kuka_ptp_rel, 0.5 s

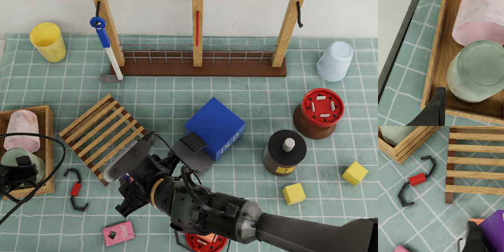R joints 68 100 -72 -31 26 41, 224 122 139, 45 51 -73, 75 -66 0, 42. L joints 18 55 -33 1 37 -3, 232 376 127, 54 19 -82, 33 -94 0, 76. Camera -4 -1 862, 41 2 -91, 2 -100 -2

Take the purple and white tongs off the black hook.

R: PTP_REL {A1 -0.15, A2 3.29, A3 0.86, A4 -6.02, A5 -3.38, A6 6.34}
R: GRIP(40.1)
